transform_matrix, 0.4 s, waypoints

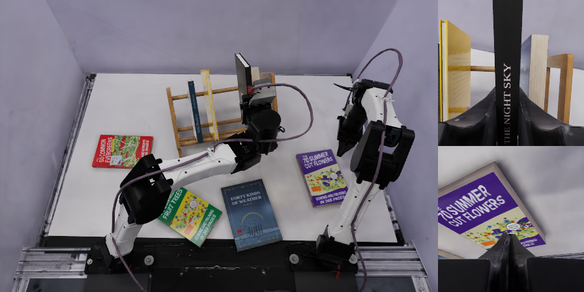R 335 -408 77, -10 3 -99, -32 -95 0, 0. L 400 -79 288, 98 18 2, 17 -98 6, 16. Camera -157 14 953, 51 -1 -86, -1 -100 0
right matrix: 0.942 -0.318 -0.105 0.335 -0.316 -0.948 0.030 -0.408 -0.109 0.005 -0.994 0.077; gripper: 0.000
left matrix: -0.028 0.174 0.984 0.400 0.057 -0.983 0.175 -0.079 0.998 0.061 0.017 0.288; gripper: 0.016

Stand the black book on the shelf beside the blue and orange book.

left matrix: 0.012 0.191 0.982 0.409 -0.001 -0.982 0.191 -0.071 1.000 -0.003 -0.011 0.260; gripper: 0.000
